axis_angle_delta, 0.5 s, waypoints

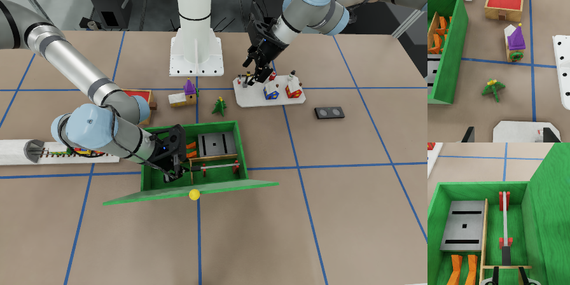R 620 -46 137, -2 47 -88, 100 5 0, 29. L 288 187 172, 3 -42 -91, -100 -8 0, 88. Camera 804 7 707, -41 7 -91, 6 100 5

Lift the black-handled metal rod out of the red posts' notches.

right position: -0.3 0.3 -0.3; rotation: 0.06 0.46 0.88 0.3; gripper: 3.0
left position: 0.0 0.0 0.0; gripper: 8.8
